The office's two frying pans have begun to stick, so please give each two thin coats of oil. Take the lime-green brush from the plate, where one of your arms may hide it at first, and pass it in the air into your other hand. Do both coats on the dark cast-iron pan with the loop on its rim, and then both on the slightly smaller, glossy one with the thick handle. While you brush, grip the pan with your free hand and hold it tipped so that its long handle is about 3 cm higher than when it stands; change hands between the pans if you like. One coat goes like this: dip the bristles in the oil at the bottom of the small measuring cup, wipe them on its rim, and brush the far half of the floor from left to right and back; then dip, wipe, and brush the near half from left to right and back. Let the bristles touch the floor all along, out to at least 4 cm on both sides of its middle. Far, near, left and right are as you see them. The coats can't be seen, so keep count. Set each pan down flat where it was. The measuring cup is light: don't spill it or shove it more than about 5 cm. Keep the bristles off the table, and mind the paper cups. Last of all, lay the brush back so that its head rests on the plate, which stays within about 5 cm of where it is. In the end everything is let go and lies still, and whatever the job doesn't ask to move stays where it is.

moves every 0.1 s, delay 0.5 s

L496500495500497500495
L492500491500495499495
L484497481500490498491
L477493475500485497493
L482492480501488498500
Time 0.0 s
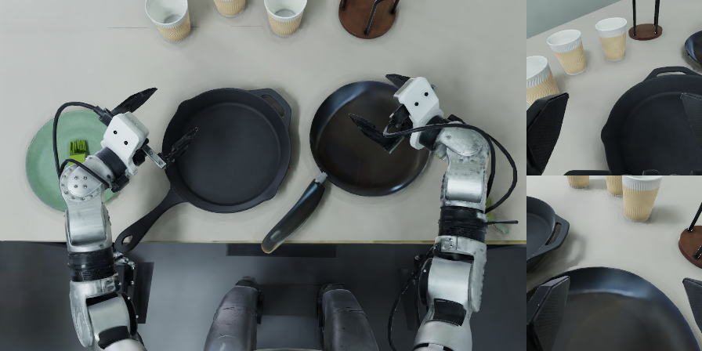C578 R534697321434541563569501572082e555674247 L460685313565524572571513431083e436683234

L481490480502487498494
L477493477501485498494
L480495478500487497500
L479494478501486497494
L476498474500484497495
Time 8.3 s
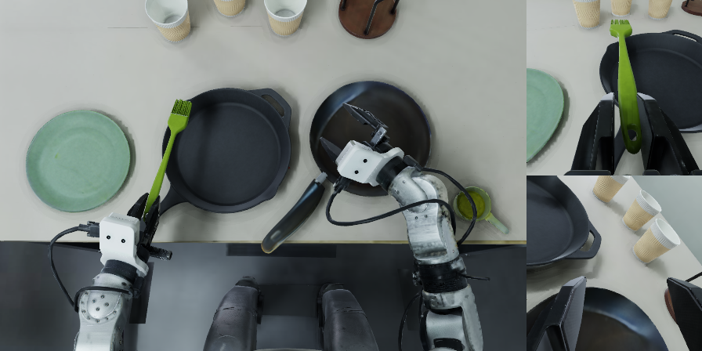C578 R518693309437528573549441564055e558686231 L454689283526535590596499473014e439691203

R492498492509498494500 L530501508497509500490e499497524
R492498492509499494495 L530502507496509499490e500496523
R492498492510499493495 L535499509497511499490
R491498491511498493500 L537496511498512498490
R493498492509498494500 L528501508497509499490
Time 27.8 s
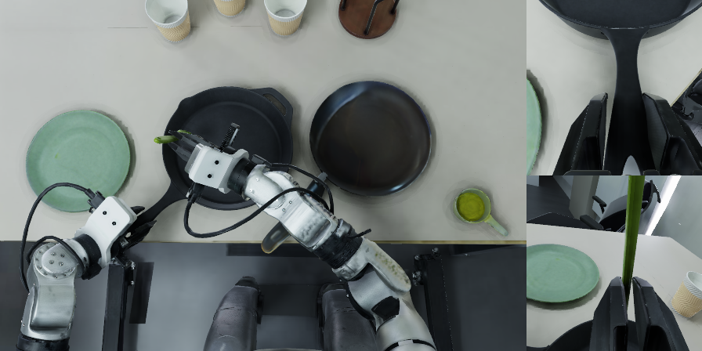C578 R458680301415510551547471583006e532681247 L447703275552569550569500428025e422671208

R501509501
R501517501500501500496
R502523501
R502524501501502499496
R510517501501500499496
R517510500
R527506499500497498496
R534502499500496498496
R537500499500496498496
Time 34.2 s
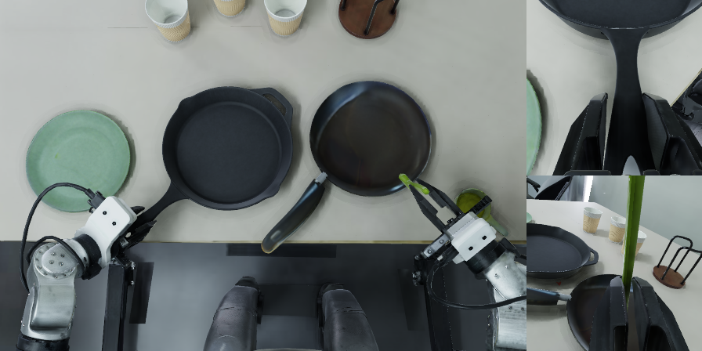C578 R546676282439509579575476561006e569680200 L447703275552569550569500428025e422671208

R529502492498504500496
R531502493498504500496
R527501493499503500496
R524500494499503500496
R519499495
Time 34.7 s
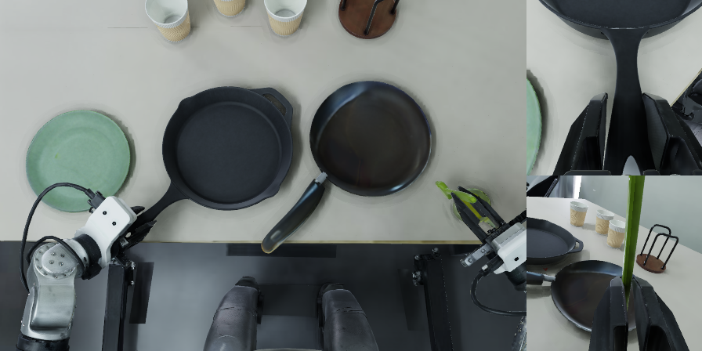C578 R559676279442509581578477558006e570679199 L447703275552569550569500428025e422671208

R516499496
R514499496499502499496
R514500496
R513499496
R513499496498502500496
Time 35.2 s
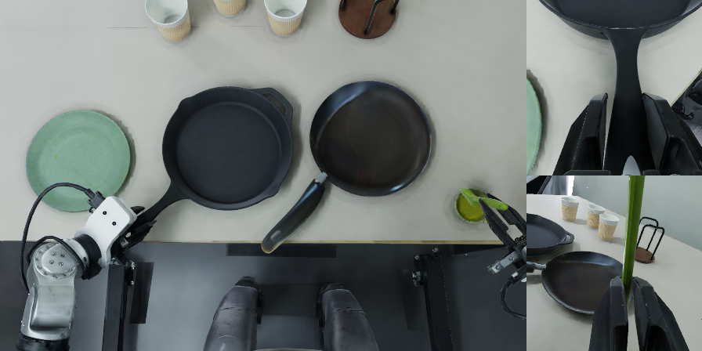C578 R569677277445509583580478556006e571678199 L447703275552569550569500428025e422671208

R512499496
R509499497
R507499497
R505498497
R505498497
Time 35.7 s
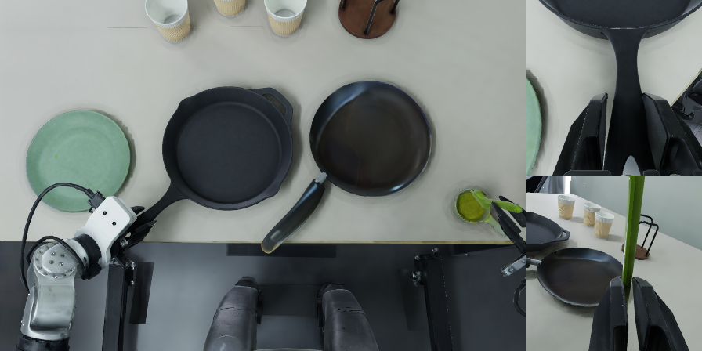C578 R572677276445509583580478555006e571678200 L447703275552569550569500428025e422671208

R505499498
R505499498
R504500498
R502500498
hold
hold
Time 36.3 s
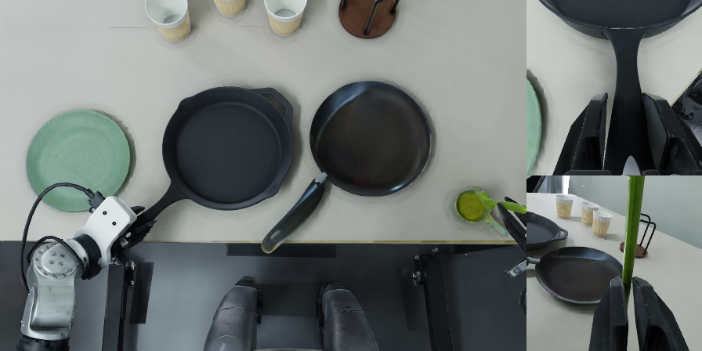C578 R574677276446510583581478555006e571677200 L447703275552569550569500428025e422671208

hold
hold
R500509500
R500518500
R499529501
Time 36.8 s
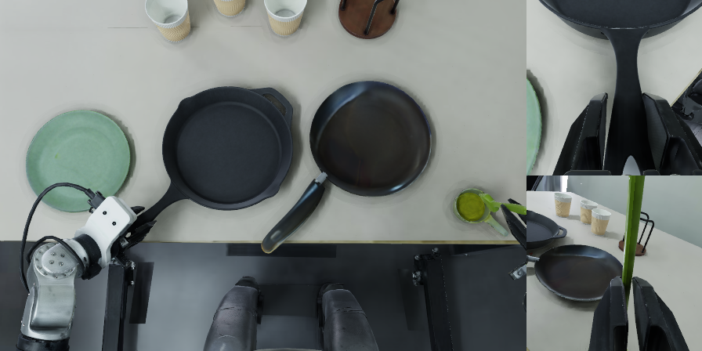C578 R575677275447510584581479554006e571677200 L447703275552569550569500428025e422671208

R498535500
R496527499
R493518497
R491509496
R490506495
R490500495
R490495495
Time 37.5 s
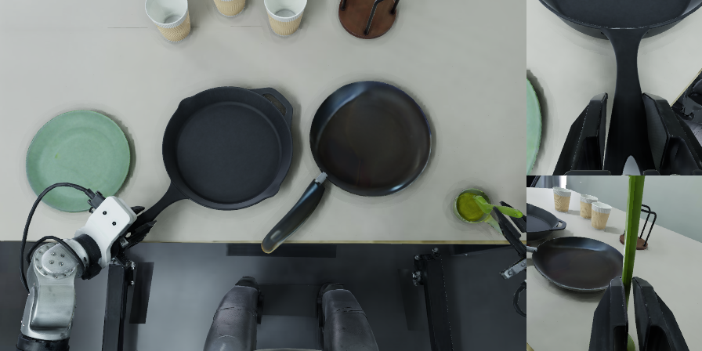C578 R575686275447509584582479554006e569680201 L447703275552569550569500428025e422671208

R490492496
R490490496
R491491496
R491492496
R492493496
